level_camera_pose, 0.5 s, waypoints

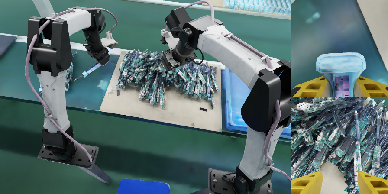R 110 553 482, -11 93 35, 90 -6 43, 41. L -210 670 594, 4 100 -1, 74 -4 -68, 25. Camera 718, 0 86 51, 100 0 0
R527638371489593535590494543041 L448667398504600499574496432025

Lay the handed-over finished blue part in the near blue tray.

R511634346481586547591498541060 L461642384501600508599500488008
